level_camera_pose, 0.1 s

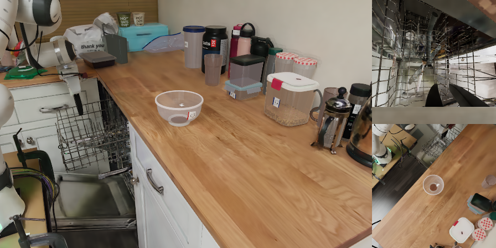R -475 541 1146, 25 91 -32, 41 -40 -82, 28. Camera 430, 0 46 89, 100 -1 0
R381635537525591468541460418028

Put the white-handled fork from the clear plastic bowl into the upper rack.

R380636535522592467542461418029
